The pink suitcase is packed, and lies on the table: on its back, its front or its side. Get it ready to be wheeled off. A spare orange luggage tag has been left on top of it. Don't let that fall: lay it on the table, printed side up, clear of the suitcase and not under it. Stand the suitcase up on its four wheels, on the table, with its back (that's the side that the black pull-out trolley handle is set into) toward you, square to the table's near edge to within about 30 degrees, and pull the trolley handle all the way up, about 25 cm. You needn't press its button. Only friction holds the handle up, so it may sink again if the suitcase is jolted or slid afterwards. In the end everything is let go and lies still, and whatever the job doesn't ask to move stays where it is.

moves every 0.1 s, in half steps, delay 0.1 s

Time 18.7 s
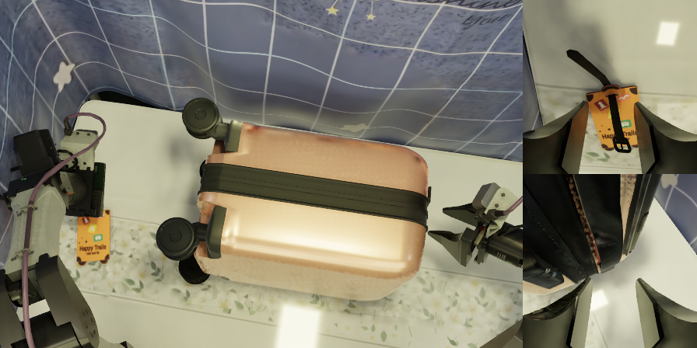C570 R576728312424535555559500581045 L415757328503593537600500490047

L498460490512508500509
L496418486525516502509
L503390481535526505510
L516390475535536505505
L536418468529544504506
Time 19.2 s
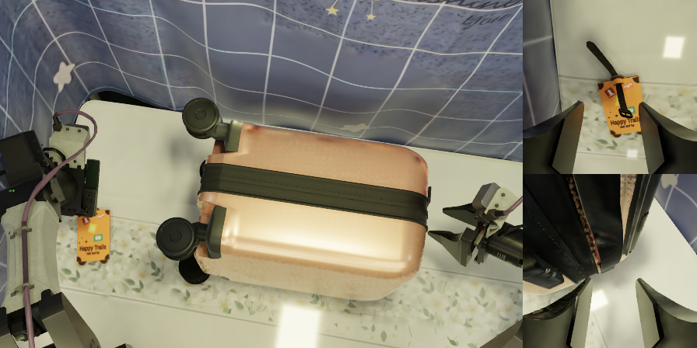C570 R576728312424535555559500581045 L414739328500584554598509485060

L549442462521548503500
L552456460517550505500
L552458460517550507500
L552460460518552509500
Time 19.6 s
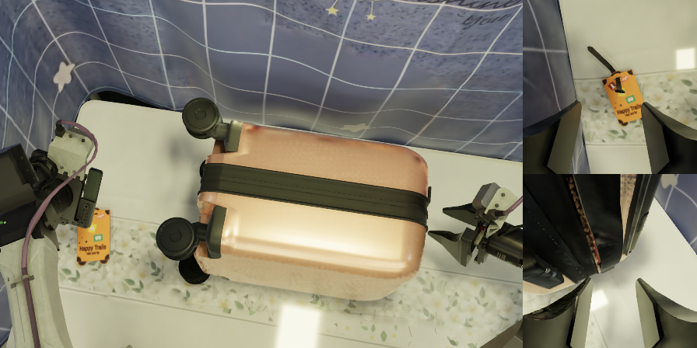C570 R576728312424535555559500581045 L420725323507577564593519468063

L552464460518552511500
L552468460520552513500
L553472461520550513500
L551474464521550515505
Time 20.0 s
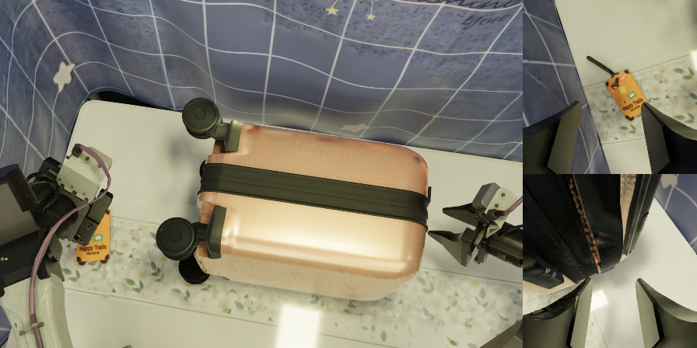C570 R576728312424535555559500581045 L426715317514569571582532452063

L549474466523548517505
L548476468523546519500
L546476471525544520500
L545476475526542522500
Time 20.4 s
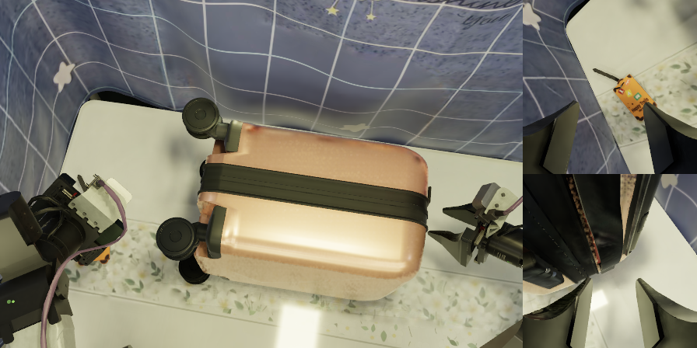C570 R576728312424535555559500581045 L432707311520560577567549444067

L545478477528542522500
L544482481528540522500
L544484483528540524500
L547492491528540524500
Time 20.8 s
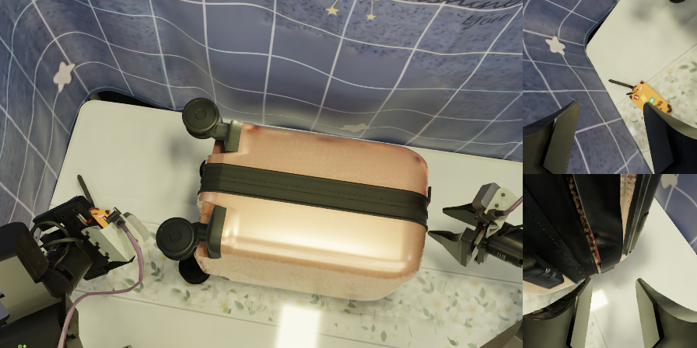C570 R576728312424535555559500581045 L437701306525551583550566444067

L548496495530540524500
L551500500532542525500
L550494508537542527500
L549490515541542528500
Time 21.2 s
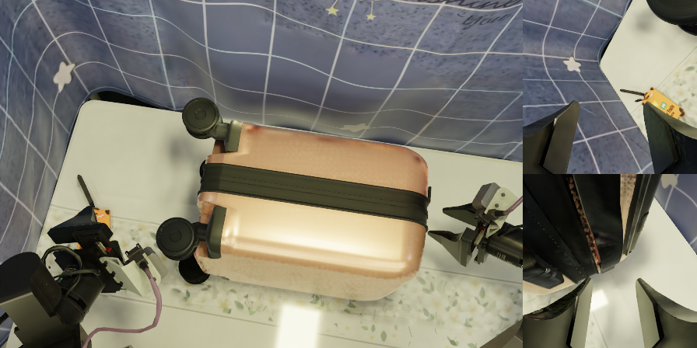C570 R576728312424535555559500581045 L443701302531544584534578447067

L549486515543542528500
L549484515545542527500
L549484513547542527500
L537484515538532521500
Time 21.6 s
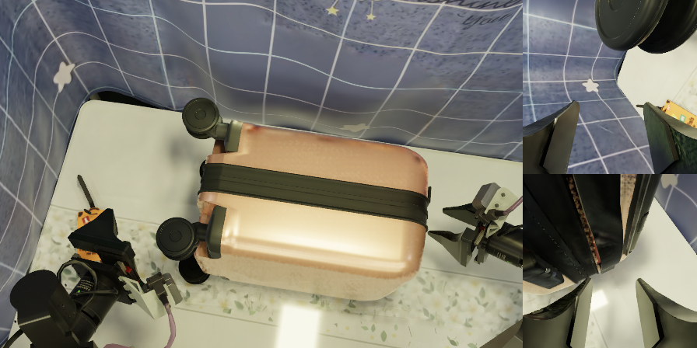C570 R576728312424535555559500581045 L449702301541534585516589457067

L536484513536530521500
L536482513536528521500
L536486509535528519500
L526486510528522514500
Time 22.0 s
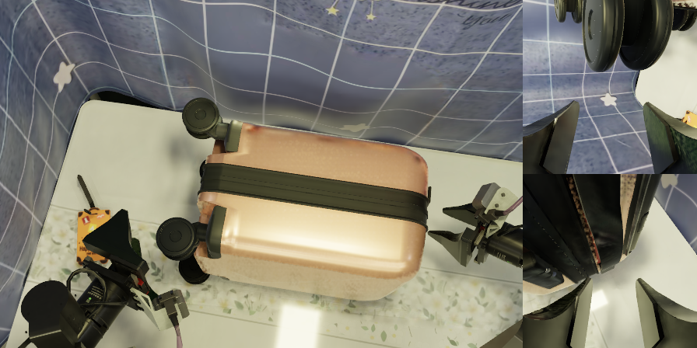C570 R576728312424535555559500581045 L454702301547528584504594467067

L524486508526520514500
L526486508526520514500
L529490506528522514500
L529490504529524516500
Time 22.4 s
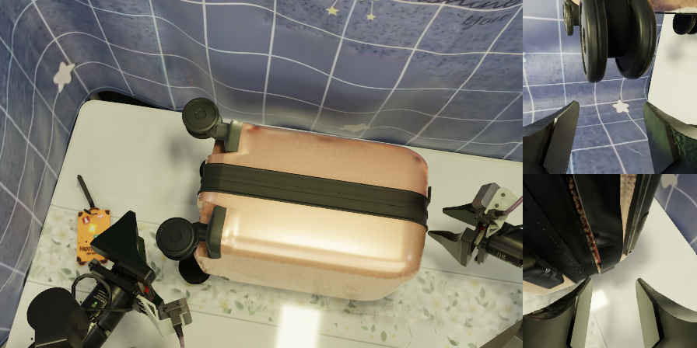C570 R576728312424535555559500581045 L456701301550523583498597474067

L525490504526520512500
L519488507522516509500
L515490508517512507500
L513490508513512506500
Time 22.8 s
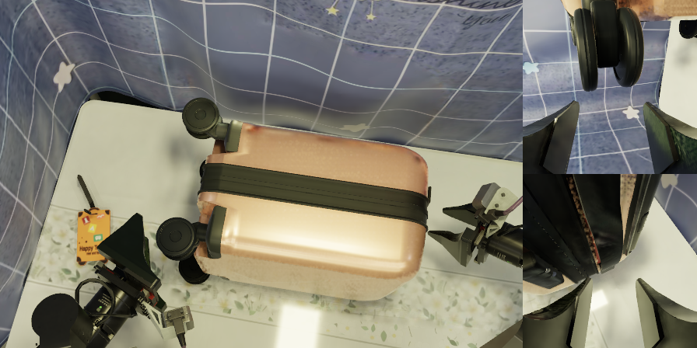C570 R576728312424535555559500581045 L457701300553520583494598480067

L513492506513510506500
L511494506511510504500
L509494507509508505500
L507492505509506503500
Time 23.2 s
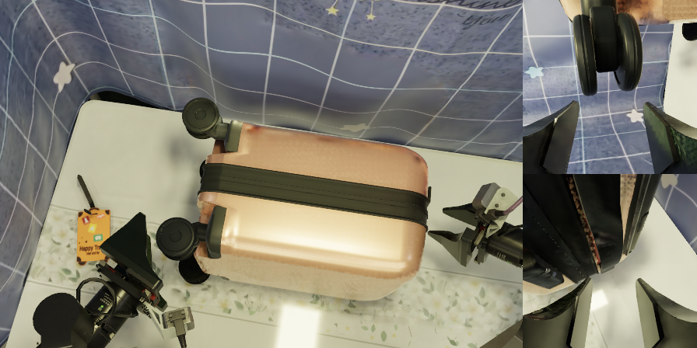C570 R576728312424535555559500581045 L458701301555518581492598484067

L503494504504504501500
hold
hold
L498504502
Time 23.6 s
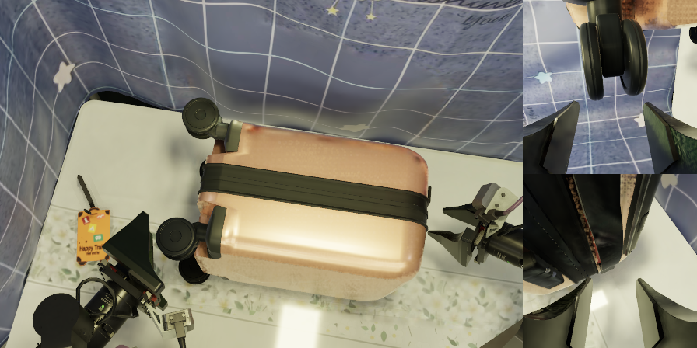C570 R576728312424535555559500581045 L460699301558516580490599487067

L496504503
L496504503
L496502503
hold
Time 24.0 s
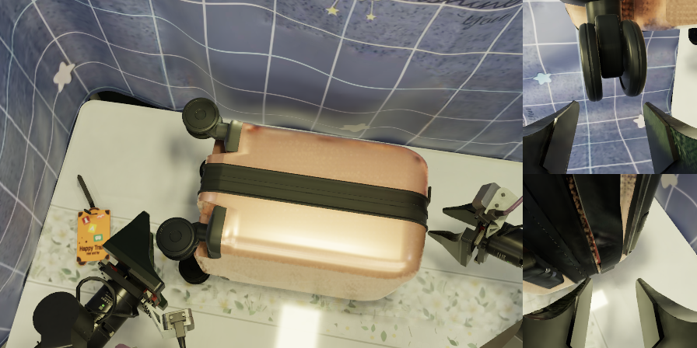C570 R576728312424535555559500581045 L459700301558517580490599486067

hold
hold
R488506504500500502500 L510500498502500498500
R477510510503498504500 L521500495504504497500
R470516513503498506500 L531500493505506495500
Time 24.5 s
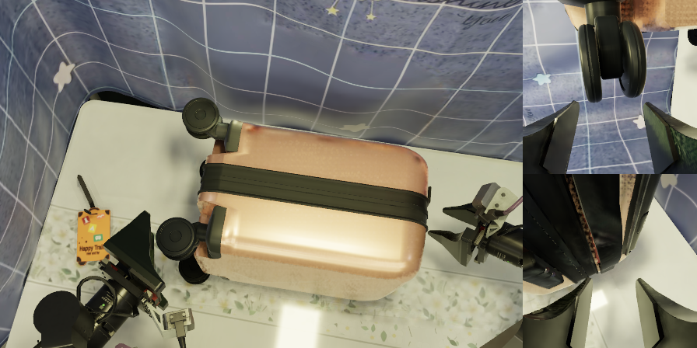C570 R576728313424535555559499581045 L462700301560517578490599487067

R458520515503496508500 L529500493505502495500
R458516515505496509500 L522498499505498495500
R462510516507498509500 L514496502507496493500
R470502513509500507500 L505496503507492493500
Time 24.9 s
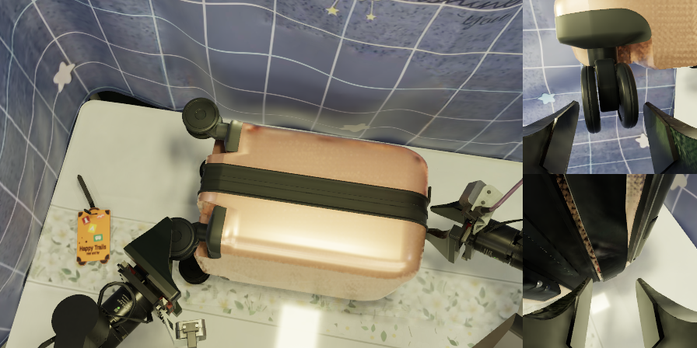C570 R571732315422533553557502582045 L469701299566515573490599489067

R473498510507500505487 L501492504507492493500
R477490508509500503487 L504488501507494493500
R479486507508500501492 L504490501507494493500
R478486503508500501500 L508492501505496493500
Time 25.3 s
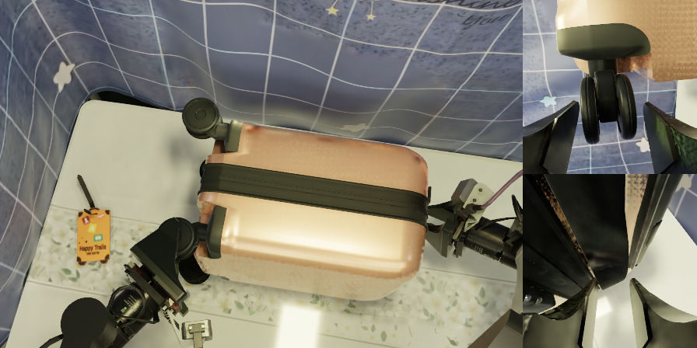C570 R569735316422532554557503582033 L471701299567513573491599490067

R480484501508500501500 L500492502505494495500
R480484501508498501500 L494490503505492495485
R480484501506498501500 L490492504505492495485
R482484501506498501467 L492494503503494495460
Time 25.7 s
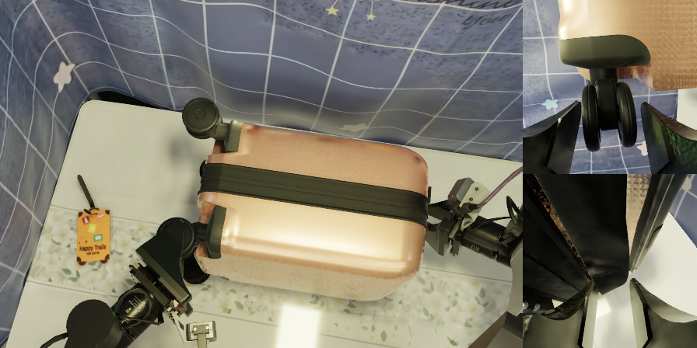C570 R568735317422532554558502582033 L472701299567513573491599491053

R484484498506498501467 L494492501503494495460
R485484496507500503475 L494494501503494495460
R485484496507500503475 L492498501501494496460
R485484496505500503475 L492496501501494496460
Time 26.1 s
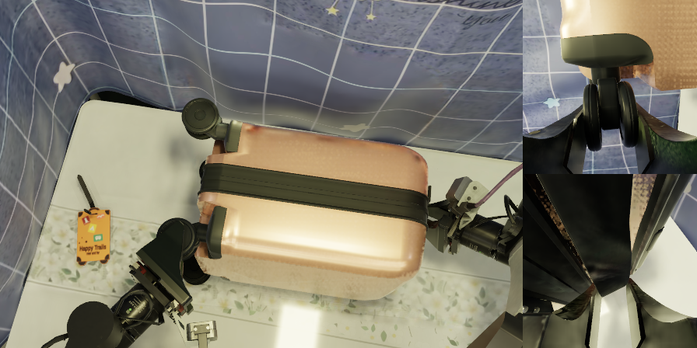C570 R568735317422532554558501582025 L472701299567511573492599493041

R485484496 L494496503
R485484496 L494498501
R487484496 L494496503
R487484496 L494498503
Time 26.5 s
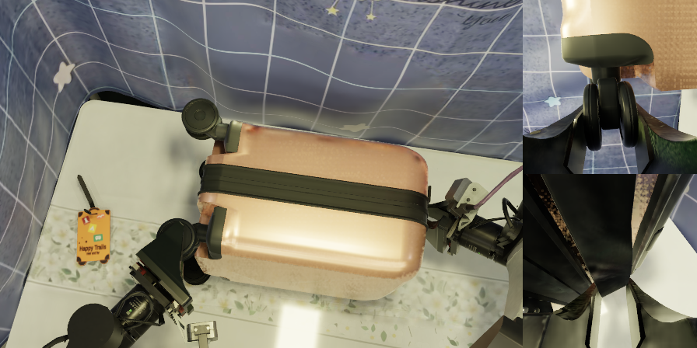C570 R568735317423532555558500581025 L472700299567510574493600493041

R487484496 L494498503
R487486496 L494498503
R487486496 L496498503
R490486498 L496498503
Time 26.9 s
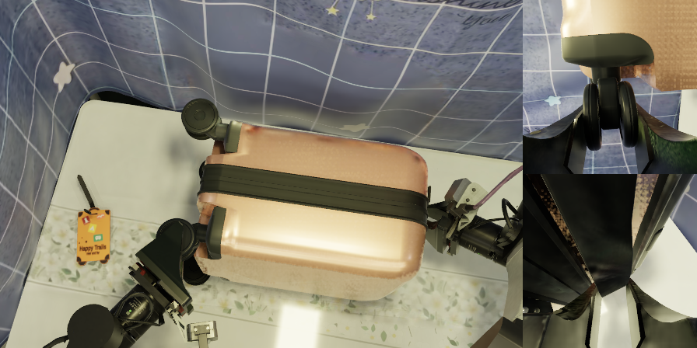C570 R568735317423532555558500581025 L472700299566510574493600493041

R490486498503498506490
R490488500503498506490
R490488500503498506490
R492488499503498506490
